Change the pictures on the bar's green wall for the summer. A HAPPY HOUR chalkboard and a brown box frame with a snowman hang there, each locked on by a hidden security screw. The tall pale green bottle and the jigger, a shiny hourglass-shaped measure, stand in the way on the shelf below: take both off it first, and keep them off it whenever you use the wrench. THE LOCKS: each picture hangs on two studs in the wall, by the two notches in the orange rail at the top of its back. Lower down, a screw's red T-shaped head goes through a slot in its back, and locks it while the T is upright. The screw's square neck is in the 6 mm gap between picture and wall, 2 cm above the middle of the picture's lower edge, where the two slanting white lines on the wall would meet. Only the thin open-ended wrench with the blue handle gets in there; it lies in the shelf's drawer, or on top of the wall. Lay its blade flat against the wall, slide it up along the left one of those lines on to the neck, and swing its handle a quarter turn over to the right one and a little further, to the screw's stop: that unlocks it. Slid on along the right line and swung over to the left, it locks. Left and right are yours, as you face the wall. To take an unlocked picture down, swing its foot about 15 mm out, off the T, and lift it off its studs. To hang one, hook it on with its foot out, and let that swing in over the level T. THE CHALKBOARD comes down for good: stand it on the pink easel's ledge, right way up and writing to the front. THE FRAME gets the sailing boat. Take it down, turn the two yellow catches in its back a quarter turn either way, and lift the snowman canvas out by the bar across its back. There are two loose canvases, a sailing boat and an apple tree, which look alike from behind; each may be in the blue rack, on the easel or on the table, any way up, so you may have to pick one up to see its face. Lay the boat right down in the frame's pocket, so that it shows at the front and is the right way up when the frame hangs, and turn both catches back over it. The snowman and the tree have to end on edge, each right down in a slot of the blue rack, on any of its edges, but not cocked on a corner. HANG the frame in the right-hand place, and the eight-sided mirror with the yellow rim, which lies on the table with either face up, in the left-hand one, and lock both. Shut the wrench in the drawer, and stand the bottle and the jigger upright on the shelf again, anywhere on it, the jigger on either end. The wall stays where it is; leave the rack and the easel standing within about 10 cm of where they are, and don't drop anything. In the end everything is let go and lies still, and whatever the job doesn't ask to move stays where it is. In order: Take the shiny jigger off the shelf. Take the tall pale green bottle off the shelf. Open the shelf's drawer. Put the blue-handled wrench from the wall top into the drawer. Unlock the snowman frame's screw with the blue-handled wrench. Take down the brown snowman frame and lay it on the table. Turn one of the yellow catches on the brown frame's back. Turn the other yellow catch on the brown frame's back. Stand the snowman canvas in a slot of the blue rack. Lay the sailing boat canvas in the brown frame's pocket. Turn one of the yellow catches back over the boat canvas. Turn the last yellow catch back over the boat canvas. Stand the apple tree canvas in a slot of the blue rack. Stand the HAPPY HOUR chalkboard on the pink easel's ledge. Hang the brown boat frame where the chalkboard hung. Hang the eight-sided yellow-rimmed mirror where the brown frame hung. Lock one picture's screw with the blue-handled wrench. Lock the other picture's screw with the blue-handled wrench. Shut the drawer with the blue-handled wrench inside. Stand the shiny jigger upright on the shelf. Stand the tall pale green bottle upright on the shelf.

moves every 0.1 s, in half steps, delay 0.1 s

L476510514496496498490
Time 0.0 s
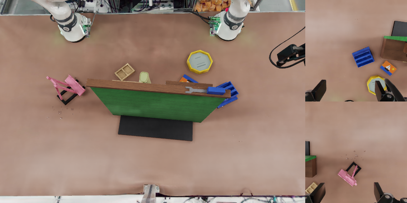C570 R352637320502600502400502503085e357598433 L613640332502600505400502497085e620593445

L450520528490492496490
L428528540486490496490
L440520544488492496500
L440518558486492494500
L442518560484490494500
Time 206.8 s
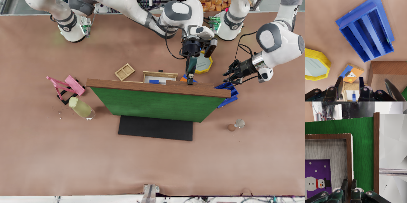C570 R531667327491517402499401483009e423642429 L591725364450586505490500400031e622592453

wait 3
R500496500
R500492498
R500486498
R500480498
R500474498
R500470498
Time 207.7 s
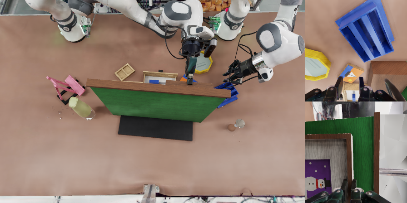C570 R531667328491517402499402483009e423641430 L591725364450586505490500400031e622592453

R500468498
R500468498
R498476496
R498484496
R498490494
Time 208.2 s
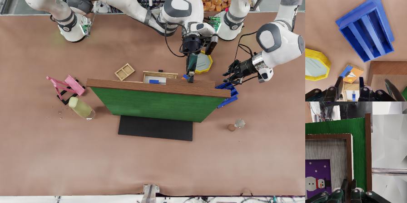C570 R531663328492517402497402483009e423640430 L591725364450586505490500400031e622592453

R498492494
R498492494
R498492494
R498492494
R498492494
R498492494
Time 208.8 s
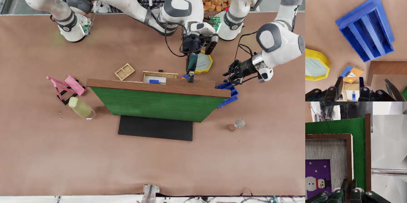C570 R531663328492517402498402483009e422639430 L591725364450586505490500400031e622592453

R498494496
R500496496
hold
hold
R500504500
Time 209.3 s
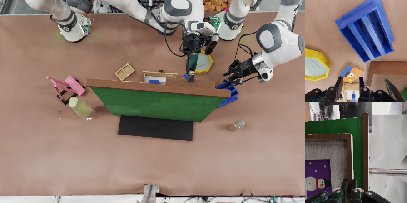C570 R531661327491517402499401483009e423640430 L591725364450586505490500400031e622592453

R500506500
R502506500
R502506500
R502504500
hold
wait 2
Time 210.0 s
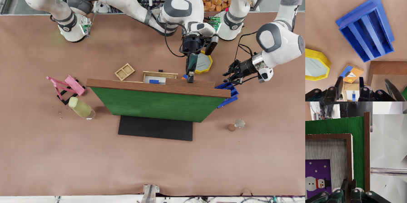C570 R531662327491517402499401483009e423640430 L591725364450586505490500400031e622592453

hold
hold
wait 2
R502500514
R502500526
R504500540
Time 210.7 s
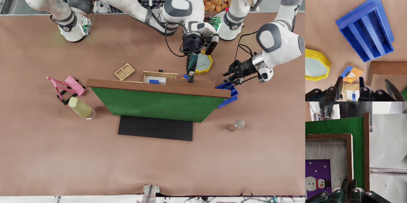C570 R531662328491517402498401483009e423640431 L591725364450586505490500400031e622592453

R504500548
R502500564
R500502578
R489496596500494498491
R479488610500488498491
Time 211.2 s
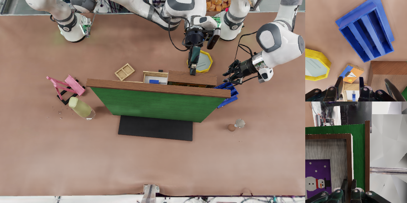C570 R534662337490516402499401484009e424639434 L591725364450586505490500400031e622592453

R453470616498476496491
R441470590498478496491
R415462593496468496491
R395460599494456496491 L462474516506510514495
R379458615492446496491 L424446530514520526495
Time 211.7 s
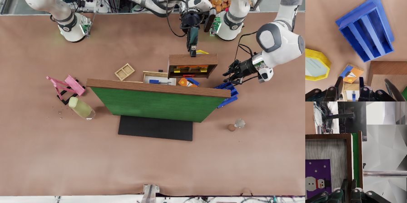C570 R534656354504513401498401487009e415622439 L590725364450586505490500401031e622592453

R361454629488442498491 L392420543522528538500
R349452637486442498491 L378404543524532544500
R341458639486444498491 L380398543524534546500
R341460637486446498491 L384398543526534546500
R341462633486448498491 L392396543528534546500
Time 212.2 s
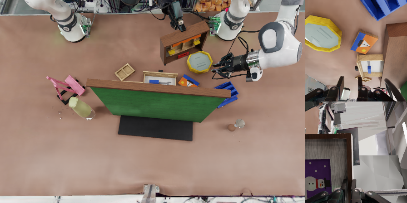C570 R523643376541505409497400493009e387598454 L571710373434570526471508405026e621592452

R343464627486450496491 L396392543528536546500
R366482583492468498491 L404386541530536548500
R392500543498486498491 L408380539530538548500
R422514510 L416374537530540548500
R448524496 L422370532530540550500
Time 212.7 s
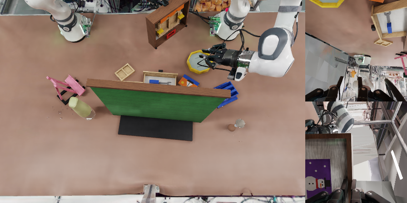C570 R508634396564497423496400501009e364591478 L552688382425541553447511416026e619594444

R460528490506502500491 L428364532532542550500
R464526490506504500491 L434362530532542552500
R466518492 L428394552526534540500
R472506496 L420426572518526528500e466508490
R480496502 L442458562512516516500e474500506
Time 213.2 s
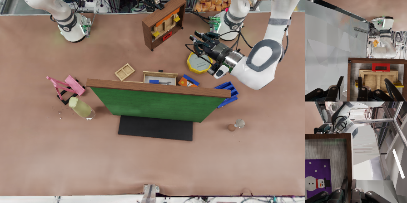C570 R504638395564499423497400499009e362591480 L536663390434505575426505433026e614598433

R486492504 L468474546506510508500
R494492504 L496482524504504504500
L512486510
R504502498 L516486506
R506506498 L512486508
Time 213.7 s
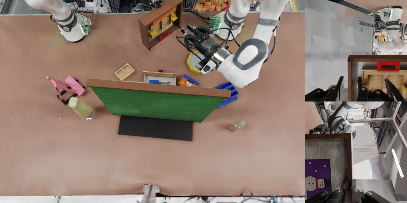C570 R501636395563498423496400499009e360591482 L530662395437503578423503437026e611599433

R506506498 L508488510
R506506498 L504492510
R506506498 L502494508
R506506498 L502494506
R506506498 L502494504
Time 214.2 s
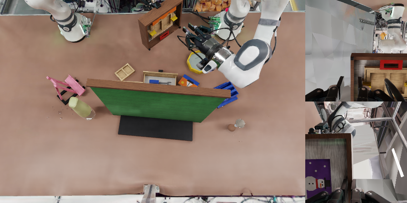C570 R501636395563498422496400499009e360591482 L531661396437501578422504437026e611599433

R506504498 L502494504
R506504498 L502496502
R506504498
R506502498
R506500498 L498504498
